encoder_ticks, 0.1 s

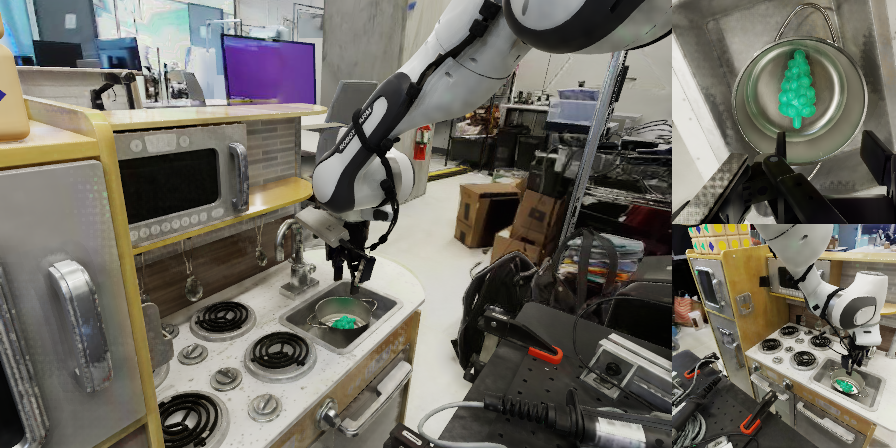R joints -12 66 -5 -76 7 144 83, 699 -197 125, 5 -1 -100, 98 -22 5, 55. Camera 231 398 559, 60 -71 -36, -75 -66 5
1915,2796,1994,1188,2125,3688,2998,55

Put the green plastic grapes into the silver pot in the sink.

1917,2721,1995,1096,2123,3681,2983,55
